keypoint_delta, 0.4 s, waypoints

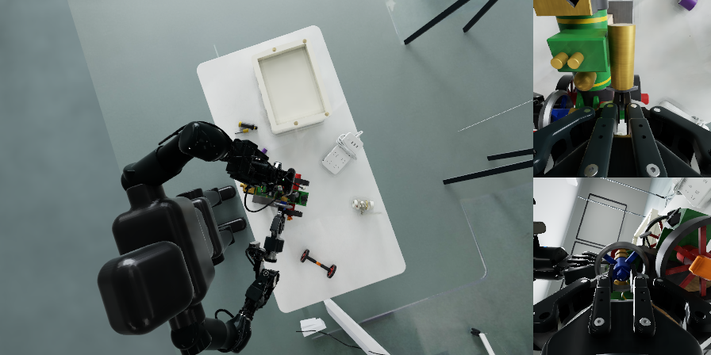R 59 1217 -75, 22 -1 98, 26 96 -5, 24. L 44 1206 34, 22 97 -7, 23 2 97, 7. Camera 1414, 0 100 4, 100 0 0

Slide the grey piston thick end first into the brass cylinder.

R500500500501504499499496500 L502499500503501514497500488
